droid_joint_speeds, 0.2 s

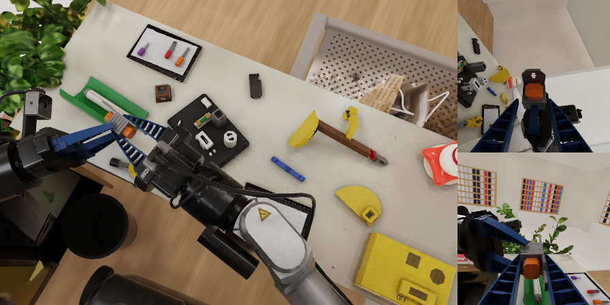R joints -34 -51 48 -115 30 -13 -19, 361 83 212, 28 96 4, 95 -28 16, 29. L joints -15 81 -56 -130 68 -39 26, 347 100 209, 67 -73 11, -16 0 99, 43. Camera 228 -157 758, 27 10 -96, 35 -94 0

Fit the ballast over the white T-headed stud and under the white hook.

[0.00, 0.00, 0.00, 0.00, 0.00, 0.00, 0.00, 1.00, -0.07, -0.10, 0.04, 0.01, 0.11, 0.12, 0.07, 0.57]
